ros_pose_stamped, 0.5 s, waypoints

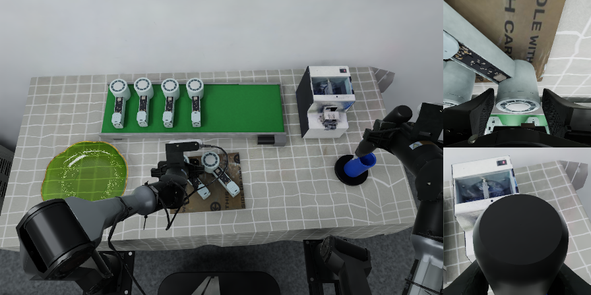R 245 -370 315, 74 -16 -65, -22 -98 -1, 37. L 275 101 54, 57 1 -82, -1 100 0, 62. Camera -9 7 857, 38 -3 -92, -5 -100 1
right_pose: {position: {x: 0.2448, y: -0.3696, z: 0.3154}, orientation: {x: 0.902, y: -0.102, z: 0.417, w: 0.041}}
right_gripper: {position: 0.0366}
left_pose: {position: {x: 0.2748, y: 0.1013, z: 0.0536}, orientation: {x: -0.007, y: 0.953, z: 0.002, w: 0.301}}
left_gripper: {position: 0.0622}

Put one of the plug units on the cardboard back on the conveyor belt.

right_pose: {position: {x: 0.2434, y: -0.4241, z: 0.3151}, orientation: {x: 0.869, y: -0.215, z: 0.432, w: 0.110}}
right_gripper: {position: 0.0000}
left_pose: {position: {x: 0.2764, y: 0.1008, z: 0.0626}, orientation: {x: -0.008, y: 0.952, z: 0.000, w: 0.307}}
left_gripper: {position: 0.0379}
